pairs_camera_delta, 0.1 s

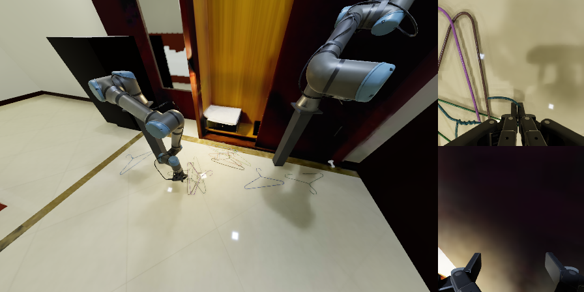R 729 -687 755, -12 -23 96, 99 0 12, 87. L -354 331 1177, 0 73 68, -100 6 -6, 4. Camera 1075, 0 -73 -68

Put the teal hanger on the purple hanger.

L: position x=-29 y=+1 z=-4 rotation rx=-0.1 ry=+1.2 rz=+0.9 grip=-4
